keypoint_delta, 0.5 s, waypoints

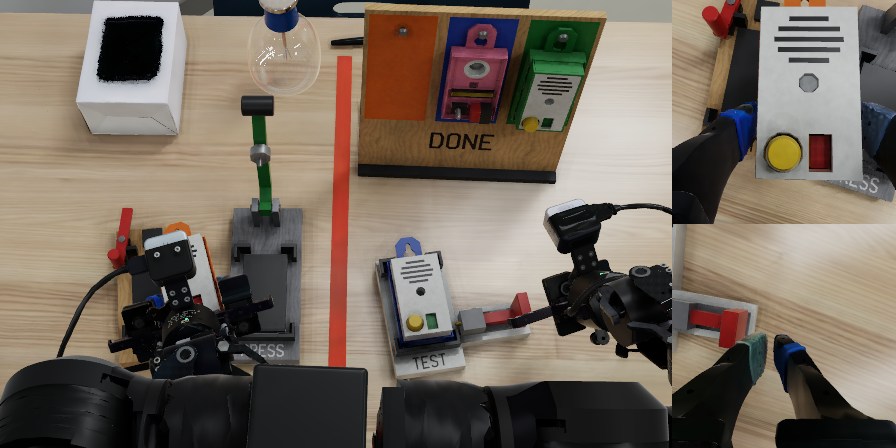R 242 925 347, -13 91 40, 95 -1 32, 3. L -158 917 343, -17 74 65, 96 -3 28, 60. Camera 1012, 0 91 42, 100 0 0

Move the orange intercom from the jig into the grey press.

R500500500504500502495500499 L553525510505497488579493533
